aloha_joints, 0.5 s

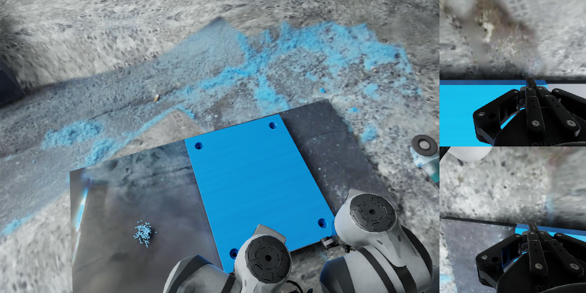R joints -14 -73 81 -170 64 105 4, 193 -240 91, -2 -24 -97, 4 97 -24, 0. L joints -10 -11 -53 -156 -16 150 -45, 201 39 99, 2 0 -100, 5 100 0, 0. Camera 161 131 876, 47 -18 -86, -36 -93 0
[-0.177, -0.185, -0.923, -2.730, -0.274, 2.610, -0.788, 0.00, -0.243, -1.270, 1.418, -2.963, 1.114, 1.824, 0.064, 0.00]

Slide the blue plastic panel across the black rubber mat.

[-0.116, -0.075, -0.971, -2.717, -0.145, 2.675, -0.891, 0.00, -0.223, -1.278, 1.483, -2.974, 1.179, 1.831, 0.077, 0.00]
